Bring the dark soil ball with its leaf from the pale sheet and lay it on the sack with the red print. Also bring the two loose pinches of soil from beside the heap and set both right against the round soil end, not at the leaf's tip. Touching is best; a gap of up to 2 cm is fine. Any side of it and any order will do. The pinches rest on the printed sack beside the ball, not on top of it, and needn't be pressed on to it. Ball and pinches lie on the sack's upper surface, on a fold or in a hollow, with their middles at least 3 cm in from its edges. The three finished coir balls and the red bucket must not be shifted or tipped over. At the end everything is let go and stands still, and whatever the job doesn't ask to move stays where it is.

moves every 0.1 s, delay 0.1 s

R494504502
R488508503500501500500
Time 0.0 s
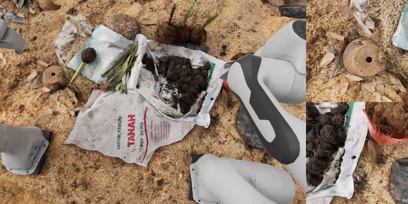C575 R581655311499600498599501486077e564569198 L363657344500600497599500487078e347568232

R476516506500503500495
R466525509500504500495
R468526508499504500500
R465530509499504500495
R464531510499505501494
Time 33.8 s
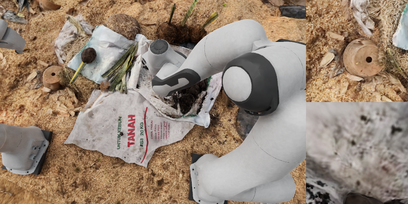C575 R506723345500600500439500579050e563588290 L363657344500600497599500487078e347568232

R497506503500500500495
R500501502500500500495
R501497500500500500495
R501496499500500500495
R501497499500500499495
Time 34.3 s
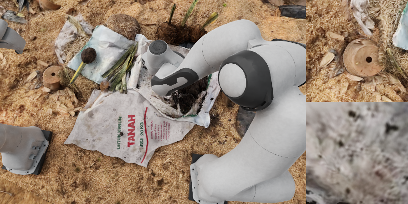C575 R505726346499600500439500579036e562590293 L363657344500600497599500487078e347568232

R502497499500500499495
R502497499500500499495
R502497499500500499495
R502497499500500499509
R502497499
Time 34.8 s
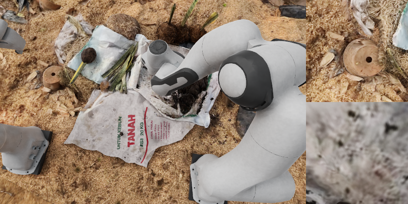C575 R505726346499600500439500579036e562590293 L363657344500600497599500487078e347568232

R502497499
R502497499
R501497499
R501497498
R500498498
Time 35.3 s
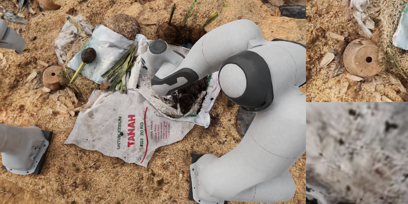C575 R506725346500600500439500579036e562590292 L363657344500600497599500487078e347568232

R500499498
R500500497
R499500497
R499500497
R499500498
hold
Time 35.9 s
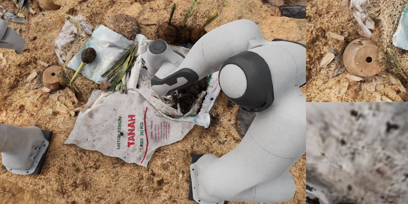C575 R506725346500600500439500579036e562590292 L363657344500600497599500487078e347568232

hold
R500492500 L506503502500501500500
R500485500 L512506505500502500500
R500473500 L525513510500505500500
R502464499 L536520515501507500500
R504467499 L535521515500506499500
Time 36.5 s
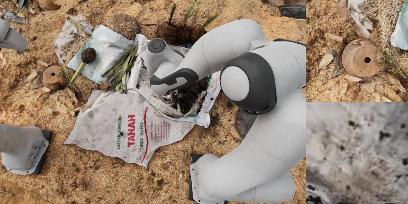C575 R504721346500600500439500579036e562587290 L365657344499600498599500484078e347568233

R502464495 L538525517499505499500
R499463490499497501500 L539526519499505499500
R495460486499497502500 L543526522499506499500
R497470489499497501500 L535519519499504499500
R492477482499497501500 L537519520499504499500
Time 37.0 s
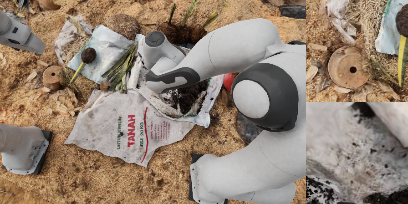C575 R502708344500600501439500579036e563580281 L378665348499600499597501475078e349565243

R487484475499497501500 L539520522499504499500
R480486467499497501500 L544522523500505499500
R485490475499497501500 L536518519500503499500
R483493474 L537520519499504499500
R480495472 L539521520499504498500
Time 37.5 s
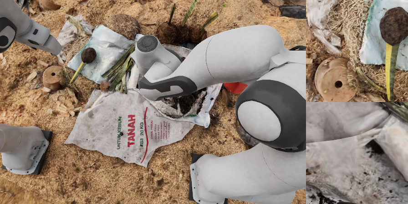C575 R496702333501600500436500577036e561575274 L390672352498600500594501467078e353562256

R474497467499499501500 L544523522500505498500
R478497475 L536520519499504498500
R477497474 L536523519499504499500
R476497473 L535525519499504499500
R473497468501500502500 L537528520500505499500
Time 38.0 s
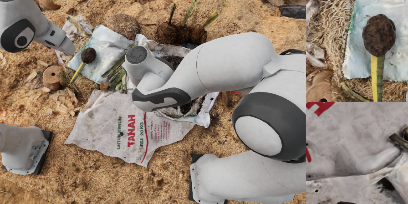C575 R489702323502600499434502576036e558573271 L400677356499600500592501460078e357562267

R477497476 L530523517500503499500
R476496474501499503500 L527524516500503500500
R475496473501499503500 L525524516501503500500
R472497469500499503500 L525525517501504500500
R477497476 L521521514501503500500
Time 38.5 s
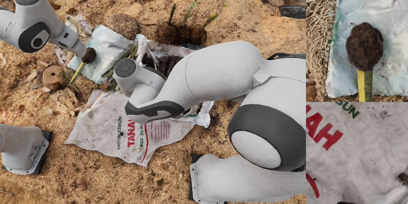C575 R479702310502600499433502574036e554573268 L410685360500600499589499455078e362564278

R476498475 L517518512
R475499473501500503500 L514516511501502501500
R473500470 L513514511
R477500475501499503500 L512511510
R479501479 L510509509
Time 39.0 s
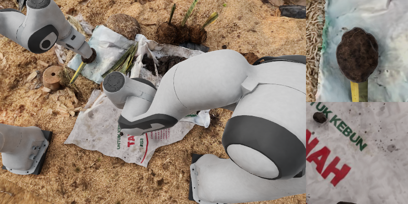C575 R472702300502600499433502574036e550572266 L413690361500600499588499452078e364566284

R482502484 L508506508
R484502487 L507505507
R485503489501499502500 L507504507
R487503491 L506504506
R488504494500498503500 L506504505
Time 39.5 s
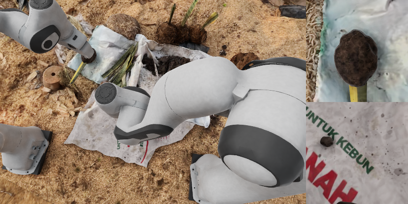C575 R467702291502600500432501574036e548572265 L414691363500600500588500452078e365566286

R489504496500498503500 L504504504
R489505497 L502503502
R489505497
R488506495
R489506497
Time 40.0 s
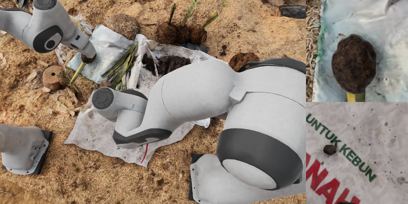C575 R465703289502600500432501573036e547572264 L415692364500600500588500452078e366567288

R490506500 L499498500
R491506502 L499498500
R492505504 L499498499
R492505504 L499498499
R492505504 L499498499
